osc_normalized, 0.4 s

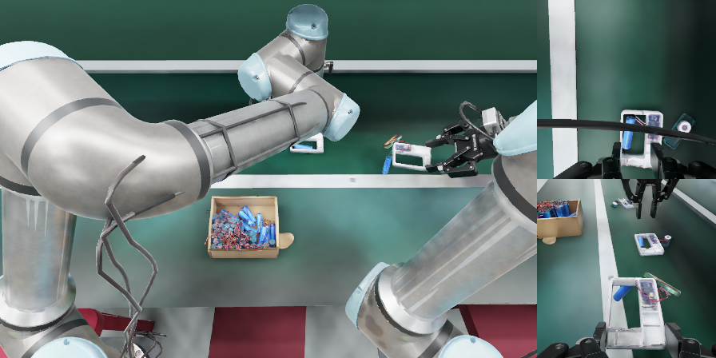R 469 -385 91, 11 73 -67, 99 -17 -2, 63. L 562 -88 84, -4 -6 -100, 100 0 -4, 33. Camera -2 5 869, 47 -1 -88, 0 -100 0

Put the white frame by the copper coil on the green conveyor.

[0.214, 0.270, -0.059, 0.000, 0.004, 0.115, -0.15, 0.000, 0.000, 0.000, 0.000, 0.000, 0.000, 0.23]
